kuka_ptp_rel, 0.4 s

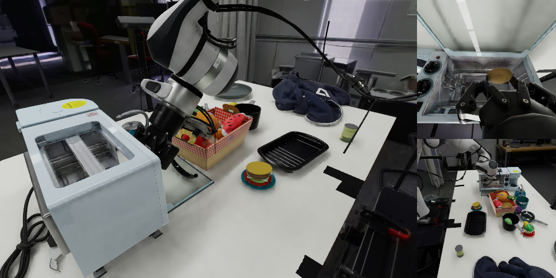R joints -2 32 16 -105 52 137 -115, 633 272 115, 4 68 -73, -100 6 0, 63. Camera 246 448 435, 59 -63 -51, -74 -68 -1

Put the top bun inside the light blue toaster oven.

PTP_REL {A1 1.46, A2 3.83, A3 0.77, A4 2.23, A5 0.40, A6 2.55, A7 -0.15}
GRIP(22.4)
